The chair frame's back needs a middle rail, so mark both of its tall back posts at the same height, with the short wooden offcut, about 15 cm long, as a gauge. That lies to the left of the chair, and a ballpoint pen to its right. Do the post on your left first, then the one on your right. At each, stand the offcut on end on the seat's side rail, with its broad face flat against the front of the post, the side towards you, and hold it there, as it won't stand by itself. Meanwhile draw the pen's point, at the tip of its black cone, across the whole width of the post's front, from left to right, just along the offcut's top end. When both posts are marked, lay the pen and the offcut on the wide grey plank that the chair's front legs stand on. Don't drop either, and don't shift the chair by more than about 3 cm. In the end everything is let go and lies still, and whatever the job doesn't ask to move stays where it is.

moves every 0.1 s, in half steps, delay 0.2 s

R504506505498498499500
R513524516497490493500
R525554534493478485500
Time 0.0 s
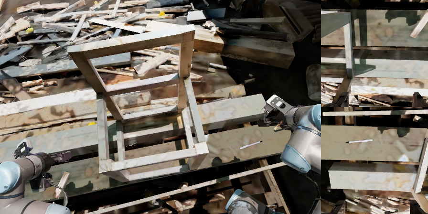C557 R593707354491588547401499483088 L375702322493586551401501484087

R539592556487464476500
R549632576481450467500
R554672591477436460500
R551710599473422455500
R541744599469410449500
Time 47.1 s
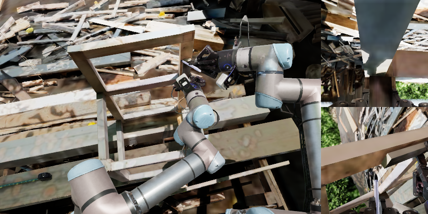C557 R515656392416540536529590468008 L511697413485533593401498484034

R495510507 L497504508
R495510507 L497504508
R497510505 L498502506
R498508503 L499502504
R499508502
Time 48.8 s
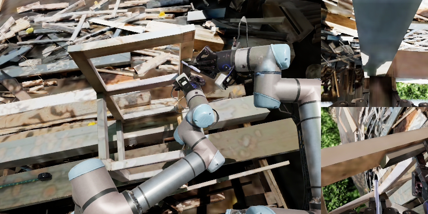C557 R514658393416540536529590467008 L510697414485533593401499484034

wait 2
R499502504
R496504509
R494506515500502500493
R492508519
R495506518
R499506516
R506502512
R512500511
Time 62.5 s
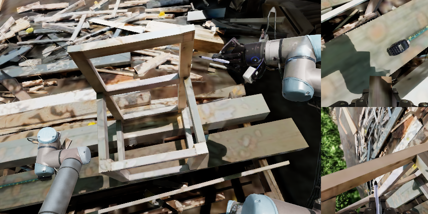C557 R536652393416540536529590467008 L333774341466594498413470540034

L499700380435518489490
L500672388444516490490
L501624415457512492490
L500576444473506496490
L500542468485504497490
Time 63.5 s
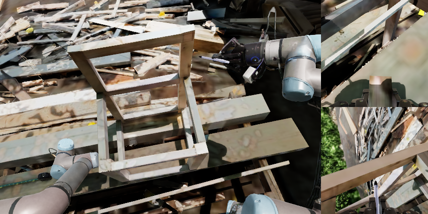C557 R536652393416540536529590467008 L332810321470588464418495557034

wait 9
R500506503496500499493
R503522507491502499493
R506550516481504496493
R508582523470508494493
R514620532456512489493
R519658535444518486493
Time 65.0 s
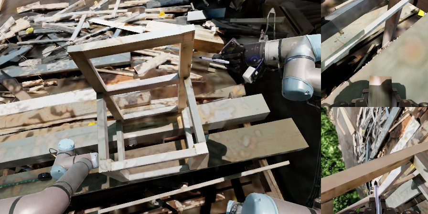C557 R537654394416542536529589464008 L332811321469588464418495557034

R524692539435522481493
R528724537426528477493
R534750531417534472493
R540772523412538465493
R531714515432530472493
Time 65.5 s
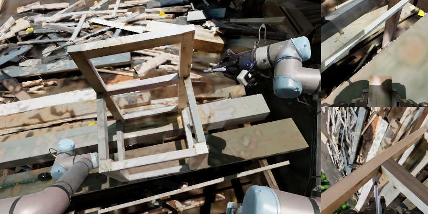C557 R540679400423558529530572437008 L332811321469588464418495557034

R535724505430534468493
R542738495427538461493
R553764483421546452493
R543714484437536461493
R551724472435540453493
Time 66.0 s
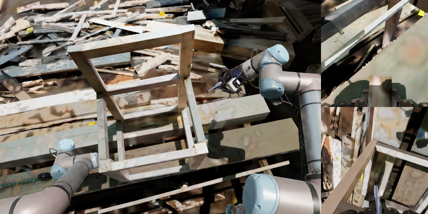C557 R545714402439578514525536410008 L332811321469588464418495557034

R558730462437544447493
R568748448435550435493
R555696456449540447493
R564698447452542440493
R571694440455544435493
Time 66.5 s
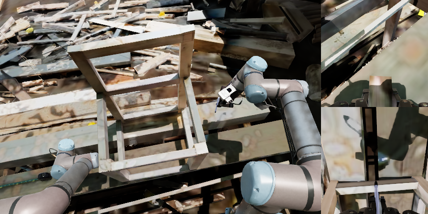C557 R554750398462593495507497400008 L332811321469588464418495557034

R581700430455546425493
R588700422461548417493
R592690420466546413493
R594672421474542411493
R591652425482536414493
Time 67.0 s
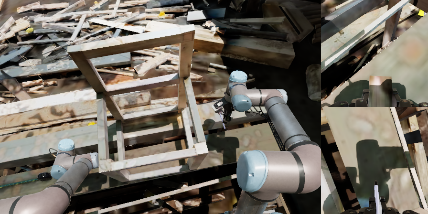C557 R564780388493597476479475405008 L332811321469588464418495557034

R585630430488532419493
R578610437495526423493
R569590446498522430493
R561574455502516438493
R550558464502512448493
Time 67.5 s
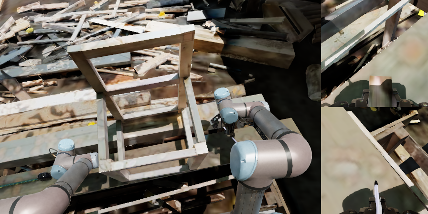C557 R578802377529589465452482414008 L332811321469588464418495557034

R539544471504508459493
R528530481503506471493
R516518487504504481493
R510510492502502490493
R505506496
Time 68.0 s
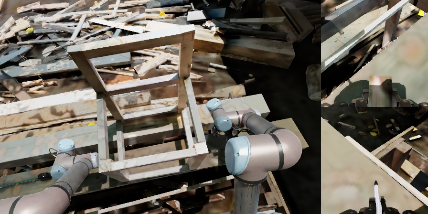C557 R585811372548579463443497418008 L332811321469588464418495557034

R502504497
hold
hold
hold
hold
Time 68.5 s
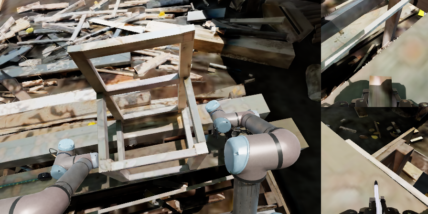C557 R586812371551578464443499418008 L332811321469588464418495557034

R500512500 L500506500
R499522502 L500512500
R499522502 L500514500
R499528502 L501518498
R497528500 L501520498
R497528500 L501520498
R497528500 L501520498
R496528502 L500518497
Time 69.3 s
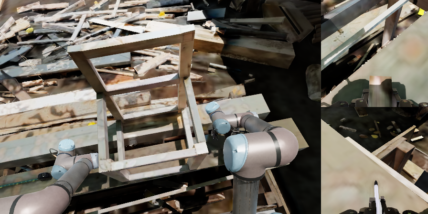C557 R586815372551578464443499418008 L332812321469588464418495557034

R496526502 L500518497
R496524502 L501516496
R496522502 L501516496
R496520502 L501514496
R495518504 L500514497
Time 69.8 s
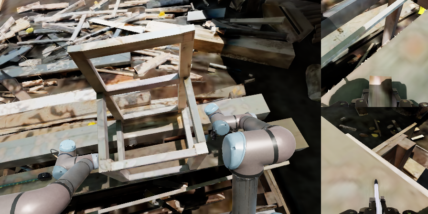C557 R585819372551578464443499418008 L332814321469588464418494557034

R495516504 L500512497
R495516504 L501512498
R495514504 L501512498
R496512502 L502510497
R496510502 L501510496
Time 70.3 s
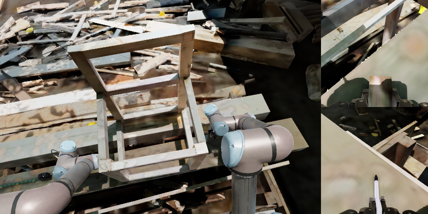C557 R585822372551578464443499418008 L332816321469588464418494557034

R498510503 L501508496
R498510503 L501508496
R498508503 L501508498
R498508503 L501508498
R498508503 L501508498
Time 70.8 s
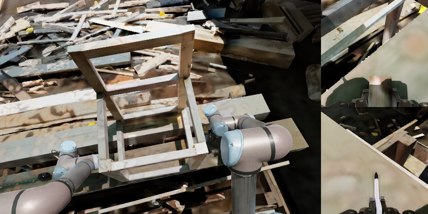C557 R584823372551578464443499418008 L332817321469588464418494557034

R496508502 L501508498
R496508502 L501508498
R496508502 L501508498
R496508502 L500508497
R496508502 L501508496
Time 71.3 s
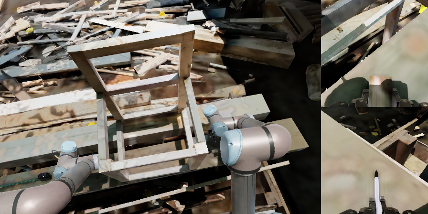C557 R584825372551578464443499418008 L332818321469588464418495557034

R498508503 L501508496
R498506503 L501506496
R498504503 L502504497
R498502503 L501504498
L501504498
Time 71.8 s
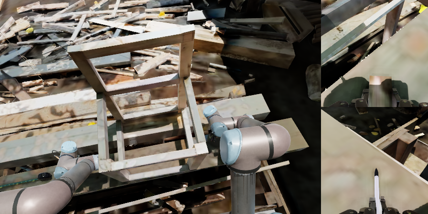C557 R584826372551578464443499418008 L332818321469588464418494557034

L501504498
L501504498
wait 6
R501500498500500500528 L500500500500500500525
R501500498500500500528 L500500500500500500525
R500500500500500500528 L500500500500500500525
R500500500500500500528 L500500500500500500525
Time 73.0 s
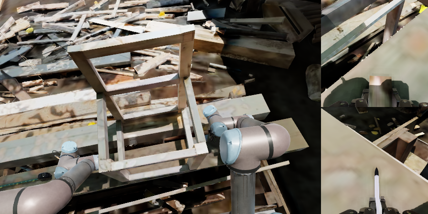C557 R584826373551578464443499418008 L332819321469588464418495557034

R501500498500500500519 L500498500500500500522
L498498499500500500507
hold
hold
hold
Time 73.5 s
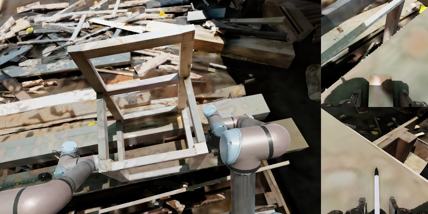C557 R584826373551578464443499418035 L332819321469588464418495557059

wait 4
R498488503 L502488501
R497476505 L503476502
R494466505 L505466503
R493458507 L505458506
R491456506 L506454509
R491454506 L506454509
R489454505 L506452509
R489452505 L506452509
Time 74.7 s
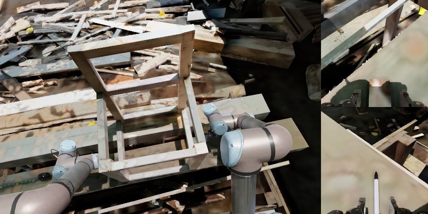C557 R583821373551578464443499418035 L332814321469588463418495557059

R489452505 L506452509
R491452506 L506452509
R492464504 L505464506
R495476504 L504474505
R496486502 L504486505
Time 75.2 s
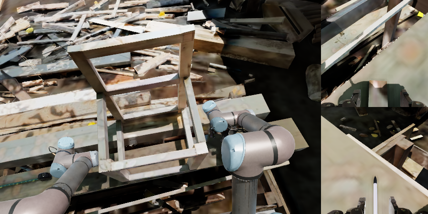C557 R582814374551578464443499418035 L333807322469588463418495557059

R496492502 L502492504
R497496500 L502496504
L502498504
hold
hold
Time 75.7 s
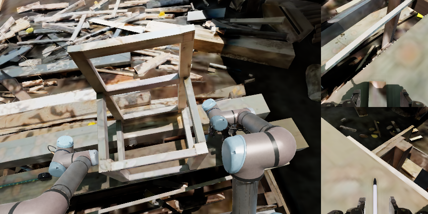C557 R582812374551578464443499418035 L333804322469588463418495557059

hold
hold
hold
hold
hold
hold
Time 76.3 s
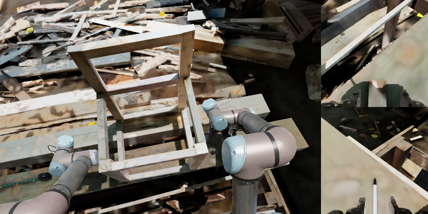C557 R581811374551578464443499418035 L333804323469588464418495557059

hold
hold
hold
hold
hold
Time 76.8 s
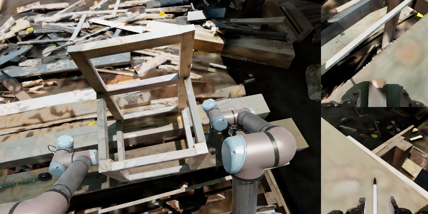C557 R581812374551578464443499418035 L334804323469588464418495557059

hold
hold
hold
hold
hold
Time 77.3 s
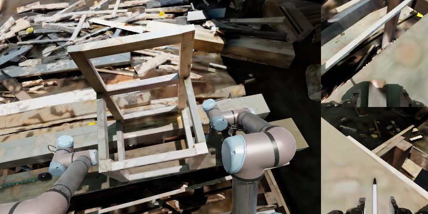C557 R581812374551578464443499418035 L333804323469588464418495557059

done
